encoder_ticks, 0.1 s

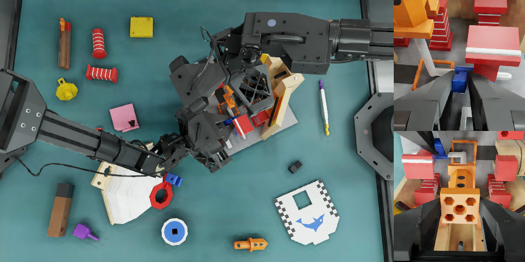R joints -9 9 4 1 77 -37, 60 -80 152, -3 -2 -100, 89 44 -4, 33. L joints -11 32 19 -72 -44 46, 20 -76 41, 51 -75 -43, -84 -54 -5, 10. Camera -158 14 784, 21 -3 -98, 0 -100 3
1941,2153,2088,2056,2924,1623,33,1922,2413,2261,1227,1544,2570,10

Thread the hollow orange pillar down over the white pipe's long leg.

1941,2153,2088,2056,2924,1623,0,1921,2411,2264,1235,1546,2565,24
